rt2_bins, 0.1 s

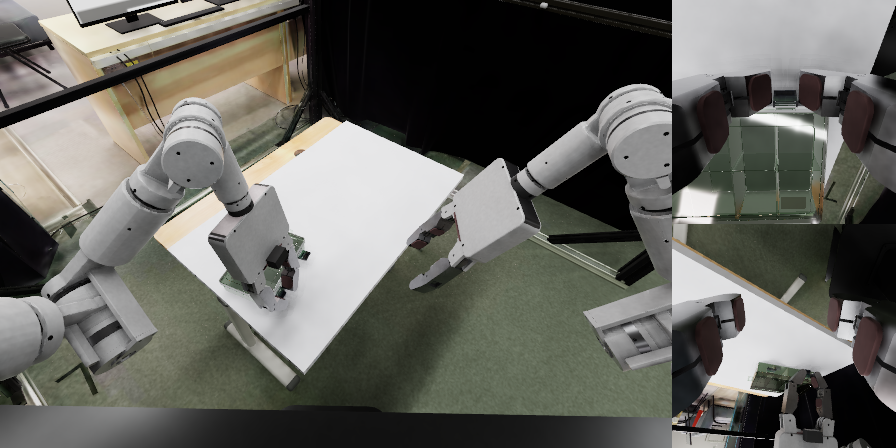R 460 -189 93, 4 42 -91, -100 9 -1, 101. L 409 114 23, -9 -19 -98, -91 41 0, 24. Base. Head 0 50. Camera 60 -1 717, 64 0 -77, 1 -100 1

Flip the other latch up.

0 128 128 128 128 128 128 0 128 126 131 111 135 128 196 128 128 128 128 128
